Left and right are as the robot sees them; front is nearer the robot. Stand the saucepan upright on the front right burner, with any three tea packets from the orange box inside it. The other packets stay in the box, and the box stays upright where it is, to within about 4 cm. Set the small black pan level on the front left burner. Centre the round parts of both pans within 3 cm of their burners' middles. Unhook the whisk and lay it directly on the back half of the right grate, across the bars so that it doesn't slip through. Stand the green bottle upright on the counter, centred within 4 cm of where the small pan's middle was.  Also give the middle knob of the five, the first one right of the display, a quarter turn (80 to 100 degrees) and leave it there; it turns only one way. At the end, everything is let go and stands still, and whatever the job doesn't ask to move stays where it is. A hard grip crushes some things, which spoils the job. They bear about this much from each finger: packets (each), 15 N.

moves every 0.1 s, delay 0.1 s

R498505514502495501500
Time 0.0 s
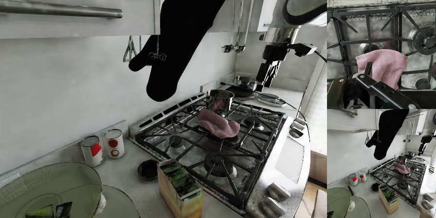C526 R601557400493600501425496434088e656491291

R497509529504491503500
R497511532505490503500
R496513539505488504490
R494513542505487504490
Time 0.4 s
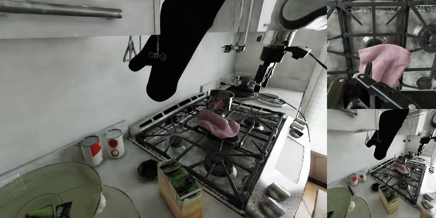C526 R601560407492600505431498428085e655491294

R492513547506485505493
R492508536504489504500
R491508538505488504495
R490507541505487504495
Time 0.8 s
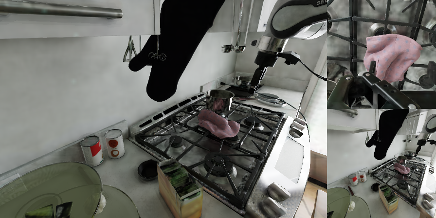C526 R600565418487599509440500420077e651491300

R489509547506485505500
R492506537505489504500
R492508539505489504495
R491508542506487504495
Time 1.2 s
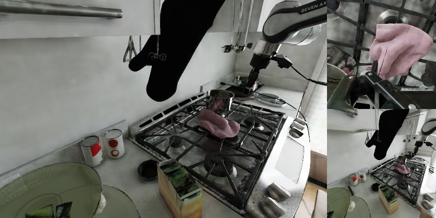C526 R599568428483598512450502413071e647491307

R490509548507485505500
R492507538505489503500
R493508541505489503494
R492508544506487504494
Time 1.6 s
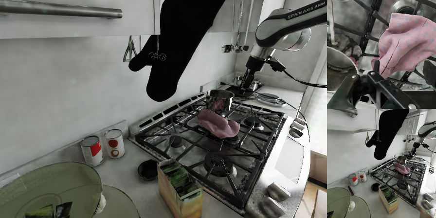C526 R598572437478596515460505409067e644493313

R492509550508485505500
R495507541506489503500
R495510542506489503494
R493511542506489503494
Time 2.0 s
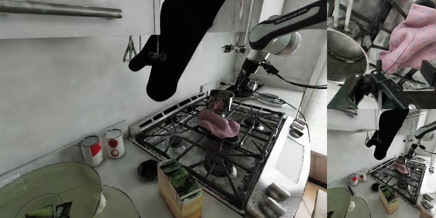C526 R596575448472595517471509405061e639495320

R492512543506488503495
R494511540506490503500
R493513533505493502491
R492512526504495502491
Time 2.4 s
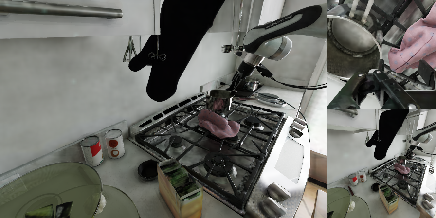C526 R595580458468593519481513403055e635499328

R491511520503496501491
R491508516502497501500
R492506514502497502500
R493505513502498502500
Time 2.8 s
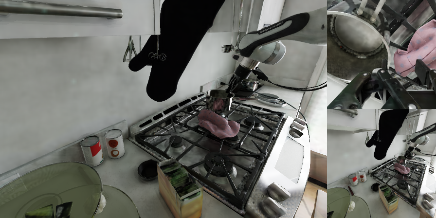C526 R593584461467593519483514402046e632502332

R495504513502498502500
R495505513502498502500
R495504512502498502500
R495502511
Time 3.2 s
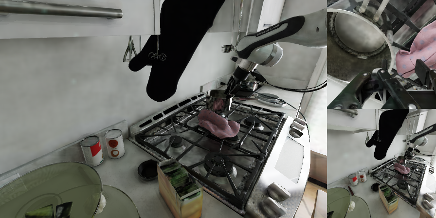C526 R592586463467592519484514402046e631503334

R496500509
R497498508
R497496507
R497496507
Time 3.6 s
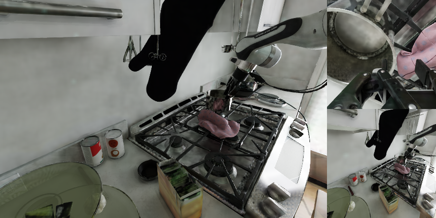C526 R592587463467592519485514402046e631504335

R497496507
R498498506
R499499504
R499500503
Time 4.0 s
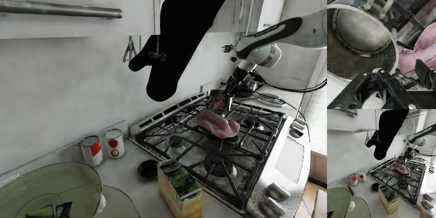C526 R591586465465592520485515402046e631504335

hold
hold
hold
hold
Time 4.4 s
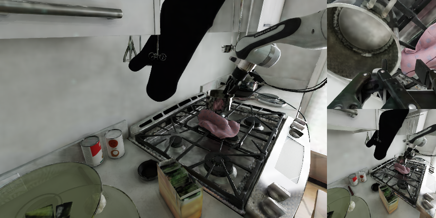C526 R591587465465592520485515402046e630505337

hold
R495513502
R489527505
R488531506
R490531506
R492526506
R495517505
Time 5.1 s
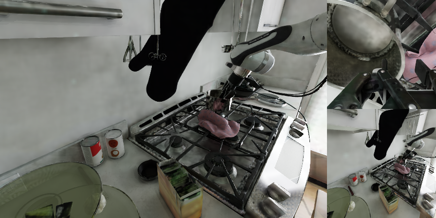C526 R588595467465592519485515402046e629507339

R496510504
R497504503
R498502502
R499500502500500500460
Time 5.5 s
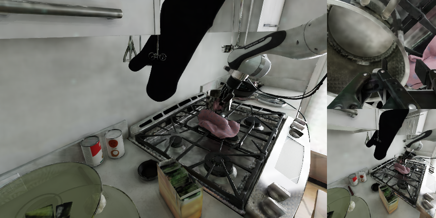C526 R586599468465592519485515402046e627509341

R500500501500500500460
R500500501500500500460
R500500500500500500467
R499500500500500500477
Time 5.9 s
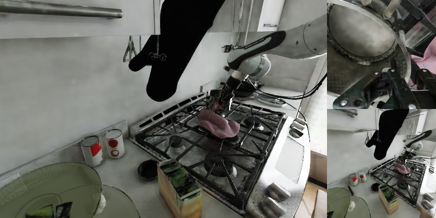C526 R586599468465592520485515402018e627509341

R499500500500500500487
R500500500500500500492
R500500500500500500492
R500500500500500500492
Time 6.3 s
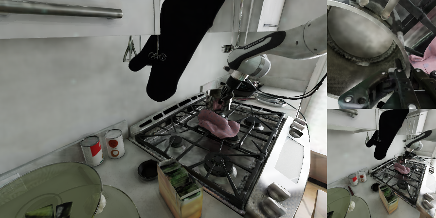C526 R586599468465592519485515402008e627509341

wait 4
R500496500
R500491500
R501478499
R502465498
R502465498
R503467498
R505473497
R506478496
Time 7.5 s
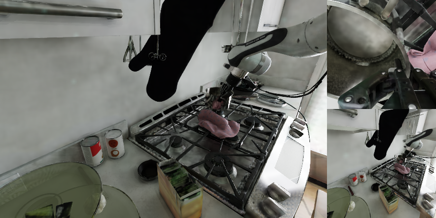C526 R585595468464591519486515402008e628508341

R506481496
R506481496
R505482497
R503486497
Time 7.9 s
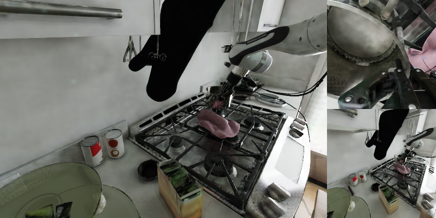C526 R586593468465592519485515402008e628508340

R501493498
hold
R499504499
R499506500
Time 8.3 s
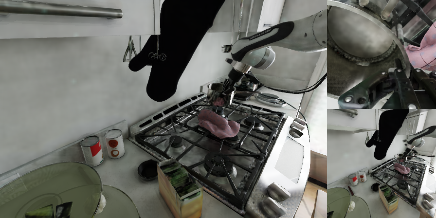C526 R587589467465592519485515402008e629506339

R499505500
R499505501
R500504501
R500503502
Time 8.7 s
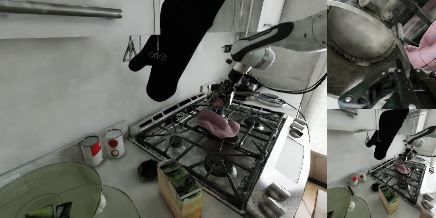C526 R587590467465592519485515402008e629506339

R500502502
R500500502
R500499502
R500499502
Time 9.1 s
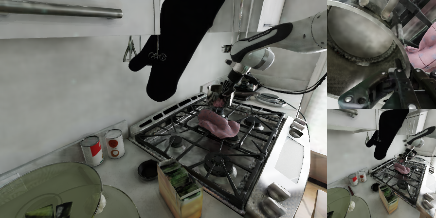C526 R587590467465592519485515402008e629507339

R500499502
hold
R510499498501508500492
R520500495500516500492
R529500490500523500492
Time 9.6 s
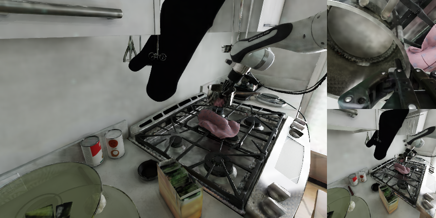C526 R588590468466592521481516403008e629506338

R533498483499526500492
R535495479499527501492
R534494477499527501492
R534494476500527501492
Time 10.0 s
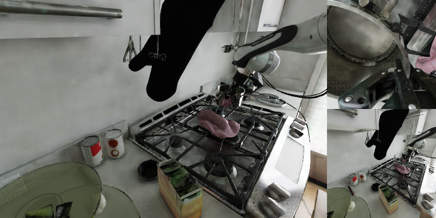C526 R599591468475592531453516413008e630503333

R534495476500527501492
R533495476500527502492
R533496477499527502492
R533496478499527502492
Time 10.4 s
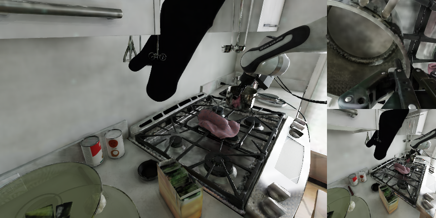C526 R609591464485592537430517431008e634499327

R534496479500527501492
R530503481500523501492
R524509482500519501492
R518512484500515501492
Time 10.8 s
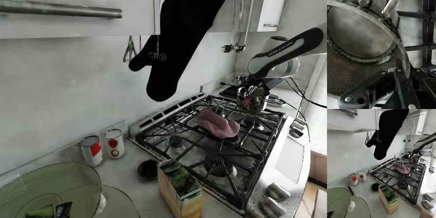C526 R618591461494592540415517449008e636497324

R513510487500511501492
R508509490500506501492
R505507492500503501492
R503506494
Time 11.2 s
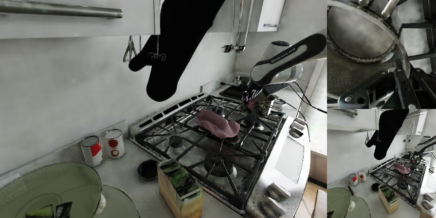C526 R622596458498592540410516460008e637497323

R503506495
R502507496
R502508497
R501508498
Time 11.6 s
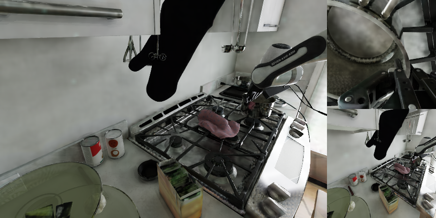C526 R622598457498591540409516461008e637497323

R501506499
R500504499
hold
hold
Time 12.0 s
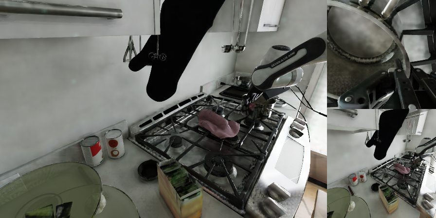C526 R622599457498591541409516461008e637497323

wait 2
R500501500499500500534
R500502500499500500534
R500502499499500500534
R500503498499500500530
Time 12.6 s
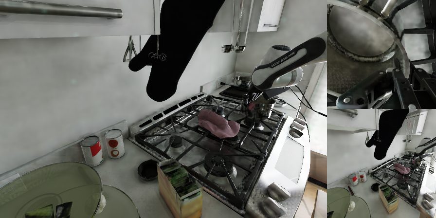C526 R622599458498591541409516461017e637497323

R501504497498500500520
R501504497498500500511
R501504497
R501504497
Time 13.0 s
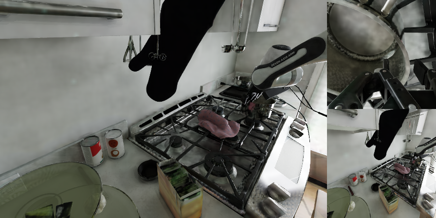C526 R622598458498591541409516461042e637497323

R501504498
R501503498
R501502500
hold
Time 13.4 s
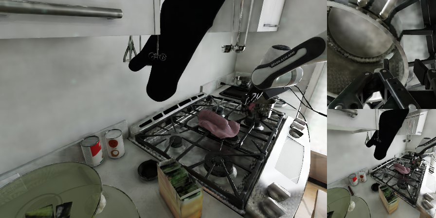C526 R622599457498592540409515461042e637497323

hold
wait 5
R501482493
R501464486
R512451472500497500500
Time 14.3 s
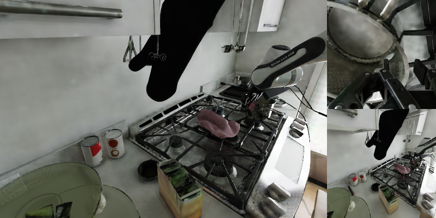C526 R622598457499592540410516460042e639496321

R523443460499495502500
R534457455498493504500
R541475452497492505500
R543492453497490504500
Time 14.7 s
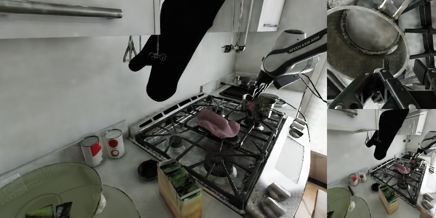C526 R630583450495592538412514455042e648493312

R532502462498491503500
R529504464498491503500
R529504465498490503500
R533503463497489504500
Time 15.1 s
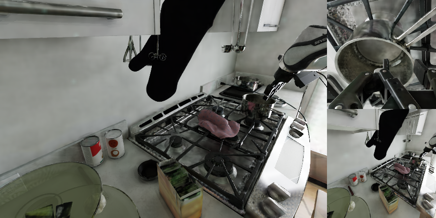C526 R640582442491593536415511449042e656491305

R527502468498491504500
R527501468498491505500
R527501467498490506500
R531502465498490506500
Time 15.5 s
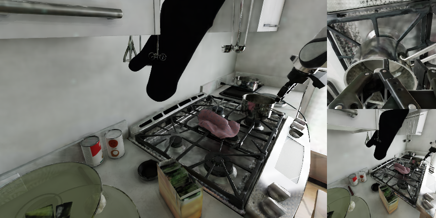C526 R652582434486594531420508440042e663492298

R524502470499492506500
R524506470499492506500
R524511469498491506500
R528516467498490505500
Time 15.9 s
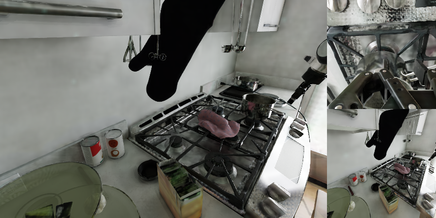C526 R662583427481594528425505434042e669493293

R520514473499492505500
R515523476500494505500
R510532478500496504500
R510542479500496504500
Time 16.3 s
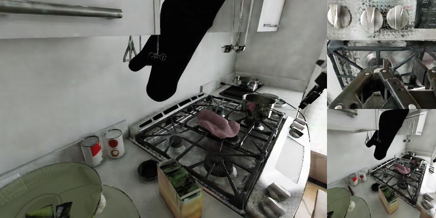C526 R671588421477594525430501429042e673494290

R505535485501497503500
R502538489501498503500
R499541493
R499545494
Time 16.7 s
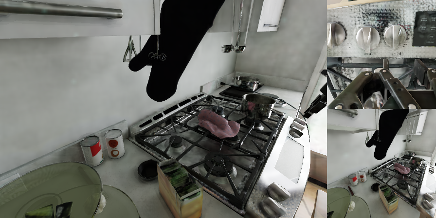C526 R674596416475594523431499427042e674494290

R500543495
R497539499
R495533502
R493528504
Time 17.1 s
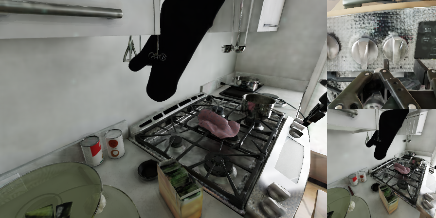C526 R675607415473594523432498427042e674494294

R494524504
R495521503
R496519502
R496518501
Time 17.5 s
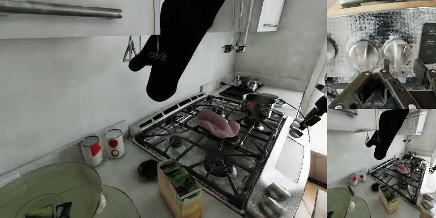C526 R673612416473594523432498427042e673494299

R496517501
R496517501
R496515501
R497512500
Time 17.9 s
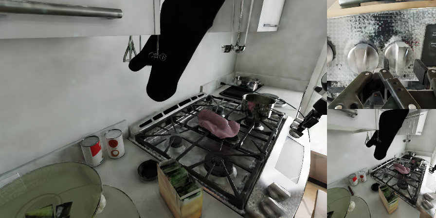C526 R673615417473594523432498427042e672494301

R497510499
R498508499
R498508499
R497508499
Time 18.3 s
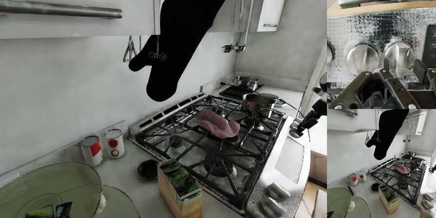C526 R673616417474594523432499427042e672494303

R497507499
R497504499
R498501500
hold
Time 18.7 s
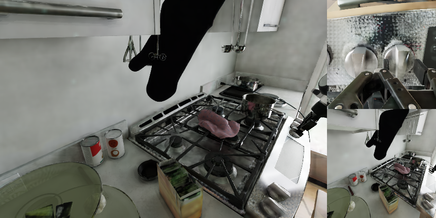C526 R672618416474594524432500427042e672494303

hold
hold
R500499500501501500460
R500499500501501500460
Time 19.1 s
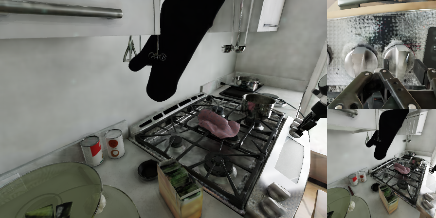C526 R672618417474594524431500427038e672494303

R499499500500500500462
R499499499500500501472
R499499500500500500481
R500498500500500500484
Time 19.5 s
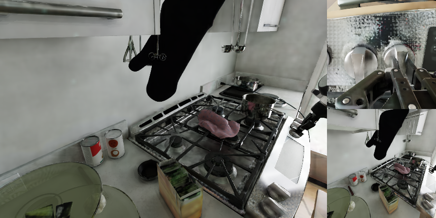C526 R672618417474594524431500427015e672494303

R500498500500500500484
R500498500500500500484
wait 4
R500498500504488497490
R500498500507475494490
R500498500512457489490
R500498500516444486490
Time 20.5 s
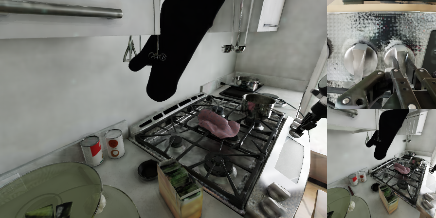C526 R672618417476594524447508416015e674495302

R500498500518436485490
R500498500519432486490
R501498500519431486490
R501498500519432486490
